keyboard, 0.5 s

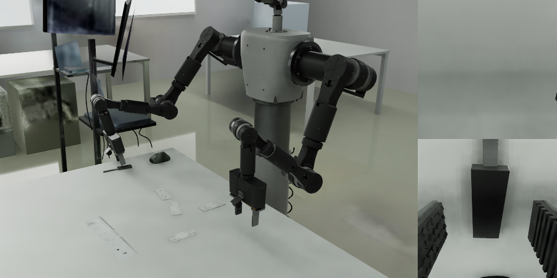R -405 837 2008, 22 97 12, -47 0 88, 48. L 122 762 1356, 1 100 3, -56 -2 83, 80. Camera 882, 0 34 94, 100 0 0

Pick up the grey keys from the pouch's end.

R> a4 f26 s3 e2 x8 L> a75 r2 w74 i3 q23 l3 x17
